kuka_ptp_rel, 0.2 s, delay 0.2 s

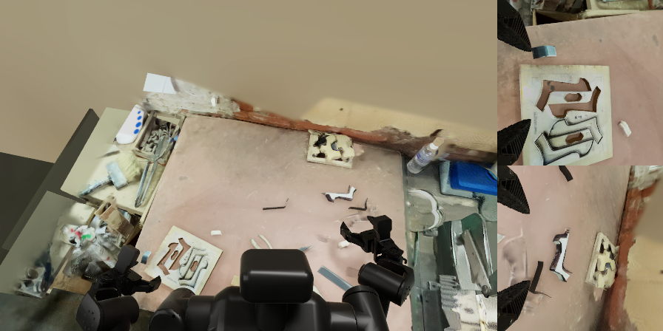R joints 18 -8 -27 -153 17 72 57, 380 -333 91, 78 21 -59, 26 -96 0, 95. L joints 59 17 64 -158 3 60 -72, 161 414 72, 42 -22 -88, -45 -89 0, 95. Camera -22 36 1176, 49 3 -87, 4 -100 -1

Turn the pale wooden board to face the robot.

L: PTP_REL {A1 -1.51, A2 2.52, A3 -3.66, A4 -0.07, A5 -0.68, A6 2.91, A7 2.65}
